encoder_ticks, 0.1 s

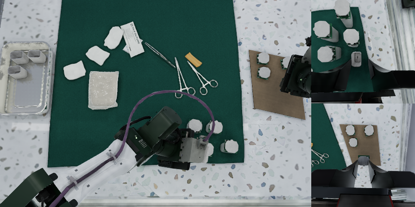R joints -8 100 71 -30 2 3, 400 -364 98, 52 -10 -85, -20 -98 0, 34. L joints -49 109 61 -12 34 41, 212 -54 32, -14 -70 -70, -99 17 3, 53. Camera 160 8 843, 24 2 -97, 0 -100 -2
1954,3182,2852,1708,2066,2077,34,1490,3293,2745,1912,2432,2515,53

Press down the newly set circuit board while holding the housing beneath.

2066,3015,2747,1638,2137,2191,23,1564,3291,2592,2285,2638,2448,54
